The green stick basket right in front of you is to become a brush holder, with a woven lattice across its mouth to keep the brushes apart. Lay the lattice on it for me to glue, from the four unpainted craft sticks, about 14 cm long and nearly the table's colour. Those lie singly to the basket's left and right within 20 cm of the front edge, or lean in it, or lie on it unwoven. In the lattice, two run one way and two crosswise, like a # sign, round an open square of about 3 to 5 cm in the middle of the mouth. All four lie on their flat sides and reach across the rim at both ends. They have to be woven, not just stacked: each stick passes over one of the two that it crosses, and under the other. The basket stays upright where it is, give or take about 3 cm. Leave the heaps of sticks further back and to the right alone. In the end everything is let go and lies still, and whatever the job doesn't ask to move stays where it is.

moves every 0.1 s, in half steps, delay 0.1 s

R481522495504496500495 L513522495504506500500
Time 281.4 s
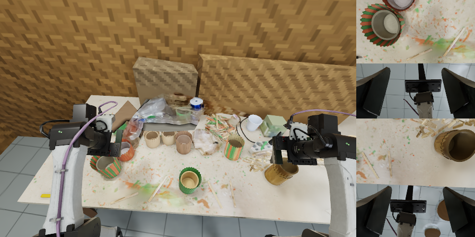C546 R607642329499588547600504494087 L436641333507590543599498487087

R463544487507492502495 L526544490508510499500
R460542485509492501500 L529542487511512500500
R453528490520492501493 L535528491522514500489
R452526497527494503493 L538526498528516500489
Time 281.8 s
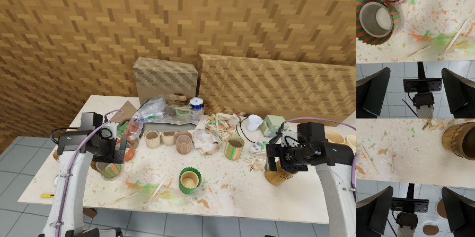C546 R603651325496590544600505499081 L439650329509591540599497484085

R443542492525492503500 L543542496527518498493
R457526500522496502500 L536528503523514498500
R457524504525496503493 L535528508525514497493
R455530507525496503493 L540532508526516496493
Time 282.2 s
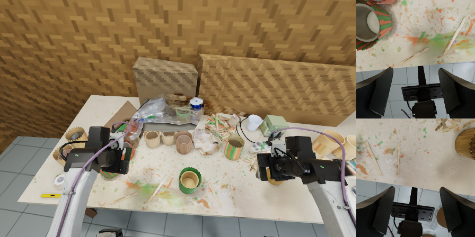C546 R595659322492587549600507505075 L444659326512589545597499476075

R447544495523494504500 L546548497526518494495
R460526501522496502500 L539528502524516495500
R459524505523498504493 L539524506525514492493
R457528506526498505493 L544530509525516492493
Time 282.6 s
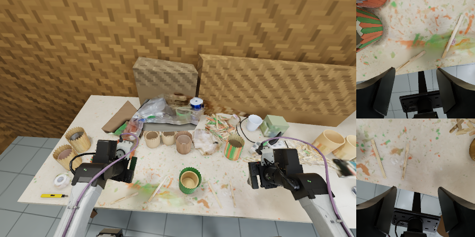C546 R587668319487584553599507512068 L449668323516586549595501469068

R448544499524496506495 L551546499525518492500
R460528503521498505500 L542528503522514491500
R460524507524498506493 L541524506524512491493
R454526509524498508493 L542528509526512490493
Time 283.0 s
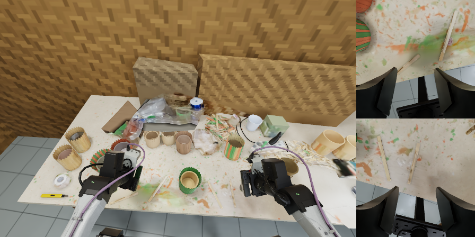C546 R580678316483581556598508518062 L454678321521582553592502461062

R444542500524496508500 L551544499524516489495
R457524506522500507500 L539528502520512490500
R459522510523500508493 L540524508522510489493
R455524511526500511493 L542526509525512488493
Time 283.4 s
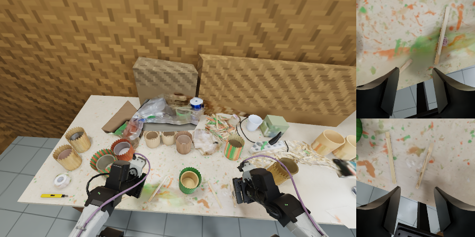C546 R572687314479578559597508525055 L459687318527579555589502454055

R445538502526498511495 L549542500525514488500
R455524505521500511500 L538526504522510489500
R458514512524502512494 L537516512524508489494
R457510517525504514494 L534510517524506489494
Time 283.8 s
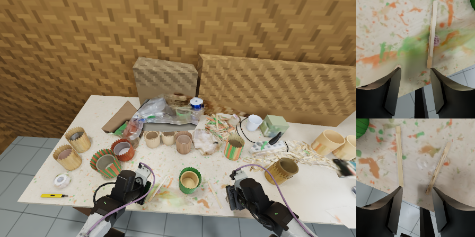C546 R566696311474575561595508531048 L465697315534575556584502446048

R457516510522500513500 L532516511522508489500
R461512511520502512500 L528512511520506490500
R470502516518504512500 L521500515518502491500
R474500516515504511500 L521494515518502491500
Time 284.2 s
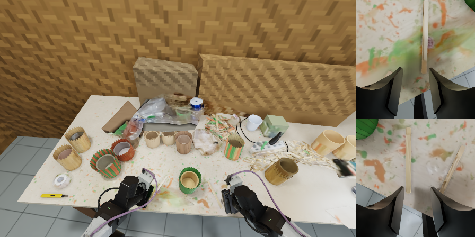C546 R560702310470571564594508534044 L469703314539572557581502442044

R477500513514504509500 L518492514516500492500
R478500511512504508500 L515496511514500492500
R479500508511502506500 L515496511512500493500
R482502509509504507500 L513494512512500493500
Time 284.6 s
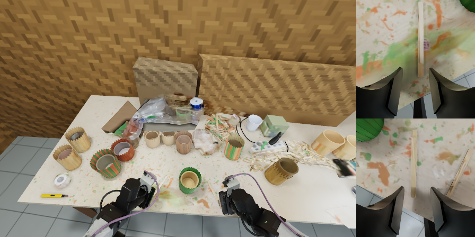C546 R557704310468568566593509536044 L471705314542570558580502440044

R484502508509504507500 L513494512512500493500
R483502507509504507500 L513498510512500493500
R488498507508504505500 L510494509510500494500
R491492510508504505500 L508490510510498494500
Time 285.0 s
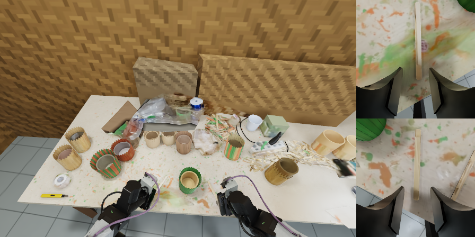C546 R556706309467567567593509536044 L472707314543568559579503439044

R494490511507504506500 L507484512509498495500
R495492508507504506500 L507486512509498495500
R497492508506504504500 L504486511509498496500
R498494507506504504500 L504486511507498497500
